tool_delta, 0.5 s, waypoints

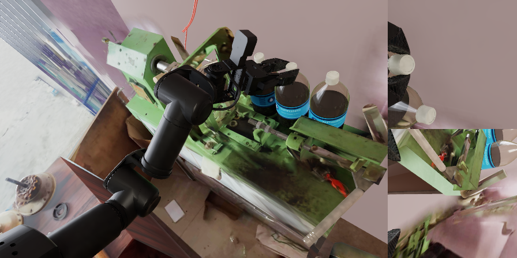R 250 670 42, 20 59 78, 97 1 -25, 95. L 107 577 539, 81 43 40, 44 -1 -90, 30. Camera 961, -25 80 55, 95 30 0

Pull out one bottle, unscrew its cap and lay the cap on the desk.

R500500500500500500500 L623503443499503501470
